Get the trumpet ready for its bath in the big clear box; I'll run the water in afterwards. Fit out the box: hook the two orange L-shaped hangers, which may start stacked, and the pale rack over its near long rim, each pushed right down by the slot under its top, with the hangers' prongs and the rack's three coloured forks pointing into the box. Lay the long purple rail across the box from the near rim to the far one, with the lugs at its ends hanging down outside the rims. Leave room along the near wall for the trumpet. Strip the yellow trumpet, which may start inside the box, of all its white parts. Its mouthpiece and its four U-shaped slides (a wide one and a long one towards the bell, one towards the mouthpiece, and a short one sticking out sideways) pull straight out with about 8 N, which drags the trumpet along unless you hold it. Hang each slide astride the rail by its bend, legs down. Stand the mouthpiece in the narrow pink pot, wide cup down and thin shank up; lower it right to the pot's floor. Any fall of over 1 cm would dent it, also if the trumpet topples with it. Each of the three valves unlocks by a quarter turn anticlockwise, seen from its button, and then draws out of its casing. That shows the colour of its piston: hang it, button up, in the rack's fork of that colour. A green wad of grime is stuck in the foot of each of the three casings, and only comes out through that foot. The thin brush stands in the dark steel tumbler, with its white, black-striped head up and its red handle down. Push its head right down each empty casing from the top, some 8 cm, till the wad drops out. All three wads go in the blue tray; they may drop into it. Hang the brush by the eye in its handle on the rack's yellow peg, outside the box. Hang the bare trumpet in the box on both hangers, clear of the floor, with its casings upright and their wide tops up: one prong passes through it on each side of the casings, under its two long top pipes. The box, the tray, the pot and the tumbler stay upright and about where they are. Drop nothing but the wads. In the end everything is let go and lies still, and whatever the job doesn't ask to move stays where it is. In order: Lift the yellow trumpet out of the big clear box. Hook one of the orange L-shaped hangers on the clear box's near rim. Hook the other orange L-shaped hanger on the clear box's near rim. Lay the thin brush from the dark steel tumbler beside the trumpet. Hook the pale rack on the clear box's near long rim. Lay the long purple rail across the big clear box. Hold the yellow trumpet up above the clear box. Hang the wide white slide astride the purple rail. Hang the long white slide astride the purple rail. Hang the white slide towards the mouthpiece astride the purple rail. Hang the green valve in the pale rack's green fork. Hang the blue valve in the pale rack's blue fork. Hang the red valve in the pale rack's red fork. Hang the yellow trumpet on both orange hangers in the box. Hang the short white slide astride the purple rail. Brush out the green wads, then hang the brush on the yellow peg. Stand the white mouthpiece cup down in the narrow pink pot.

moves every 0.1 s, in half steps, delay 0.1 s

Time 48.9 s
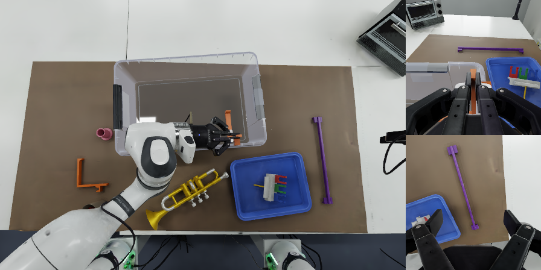C583 R654651261500600500598500480089e610584149 L535661269594535506507499400008e413594176

L546510510503498485493
L540508512504498486493
L538508510503498488493
L538508510503498488493
L538508510503498488493
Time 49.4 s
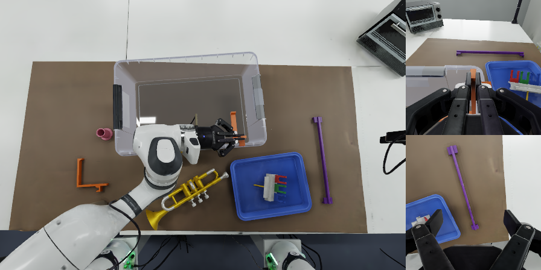C583 R654651261500600500598500480089e610584149 L539663268595531506507499400008e414597179

L535506513503498488493
L530504512504498491493
L525502513504498491493
L522500514504498491493
L520498513503498492493
